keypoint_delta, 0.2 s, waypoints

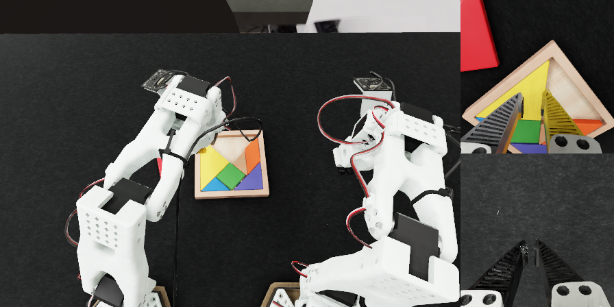R 203 399 164, 1 100 5, 100 -1 5, 0. L -22 409 215, 2 100 6, 63 -6 77, 12. Camera 455, 2 90 43, 100 -2 0

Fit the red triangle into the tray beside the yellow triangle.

R500500500500500500500500500 L484498491501500503495500489
